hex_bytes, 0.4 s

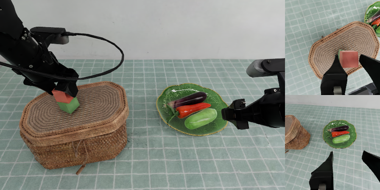R 222 309 286, -22 74 64, 97 8 24, 78. L -185 302 347, 16 93 33, 96 -7 -29, 55. Camera 517, 1 68 74, 100 -1 0

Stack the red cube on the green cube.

80080080080080080034E8558325FE88B9507F66EA
